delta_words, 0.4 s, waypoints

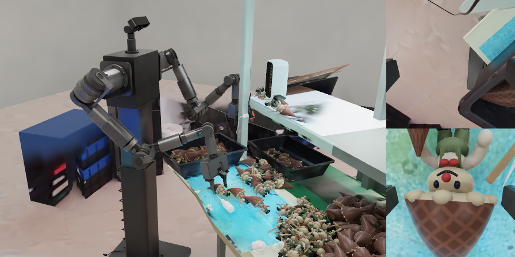R 129 880 1570, 20 96 -18, -67 0 -74, 80. L 250 764 2138, -2 100 0, -35 0 -94, 80. Camera 910, 0 34 94, 100 0 0

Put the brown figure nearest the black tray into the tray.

R left 1 down 3 away 1 tipaway 0 close 63
